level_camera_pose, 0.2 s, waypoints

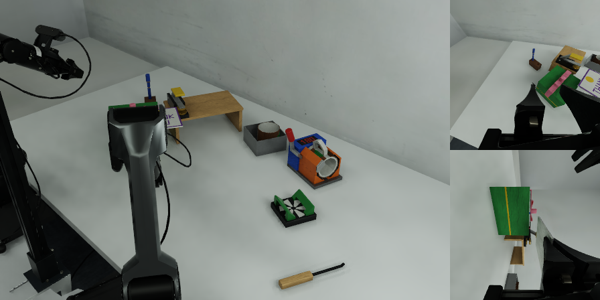R -215 595 1021, -16 3 99, -1 -100 3, 4. L -424 481 1149, 39 58 72, 87 3 -50, 49. Camera 738, 0 54 84, 100 1 0
R446649505484503599499400503004 L394620537539558572587503450049

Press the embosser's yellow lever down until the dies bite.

R434651503487505599499400505000 L394620537539557572586503450050
